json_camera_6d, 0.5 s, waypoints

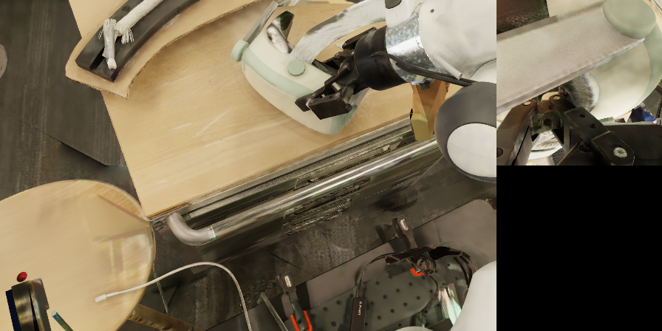R 92 -115 775, -58 14 80, -46 75 -46, 70. Camera 798, 0 -31 -95
{"arm": {"position": [0.092, -0.115, 0.775], "rotation": [0.671, 0.641, 0.372, -0.463, 0.755, -0.465], "gripper": 0.070}}

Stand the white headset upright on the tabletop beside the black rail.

{"arm": {"position": [0.107, -0.111, 0.794], "rotation": [0.678, 0.623, 0.389, -0.447, 0.771, -0.454], "gripper": 0.029}}
